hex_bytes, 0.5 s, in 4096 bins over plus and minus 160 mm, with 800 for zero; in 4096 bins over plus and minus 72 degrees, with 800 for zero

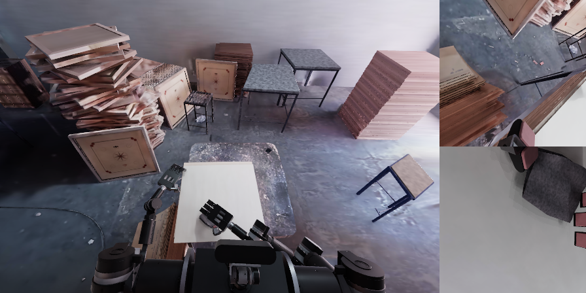R -26 1236 435, -79 58 -17, -7 18 98, 95, tips -35 87 164, 24 190 211, 13 214 185, 12 233 156. L -327 1256 736, 79 58 19, 36 -20 -91, 117, tips -34 -91 164, 54 -218 212, 49 -245 187, 47 -262 153. Camera 1344, 1 74 67, 100 -1 0

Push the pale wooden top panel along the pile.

46F9D01F870483D8B42FA80080080080080080080080080080080080085B8468B280080080009B7F57EC7CF800800800800800800800800800
